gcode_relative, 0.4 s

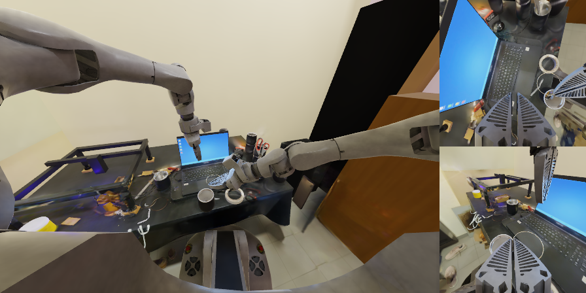R 204 68 137, 27 74 -62, 94 -34 0, 3. L 329 144 210, 15 -8 -99, -87 -49 -9, 13. Base. Camera -236 26 613, 86 0 -51, 0 -100 0

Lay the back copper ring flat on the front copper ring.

T1 G91 G1 X3.0 Y-50.0 Z-14.9 A0.1 B-0.3 C0.0 S0.0
T2 G91 G1 X27.8 Y18.7 Z14.6 A-4.4 B-5.2 C9.0 S0.0
